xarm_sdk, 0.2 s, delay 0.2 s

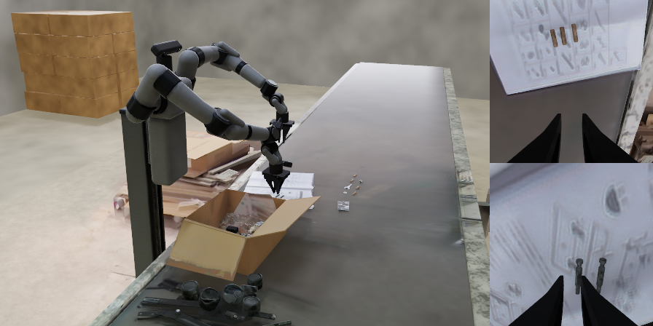R 398 149 31, 1 8 -100, 97 -22 -1, 15. L 350 392 176, 0 0 -100, -100 -2 0, 18. Camera 903 -1660 839, -32 89 -34, 94 34 0
right.set_servo_cartesian([398.0, 149.4, 30.5, -179.4, -4.7, 77.0])
right.set_gripper_position(141)
left.set_servo_cartesian([349.9, 392.1, 175.5, 179.8, 0.0, -89.0])
left.set_gripper_position(170)

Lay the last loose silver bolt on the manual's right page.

right.set_servo_cartesian([402.2, 96.1, 101.4, -179.4, -4.5, 75.3])
right.set_gripper_position(142)
left.set_servo_cartesian([350.2, 392.0, 175.6, 179.9, 0.1, -88.9])
left.set_gripper_position(182)
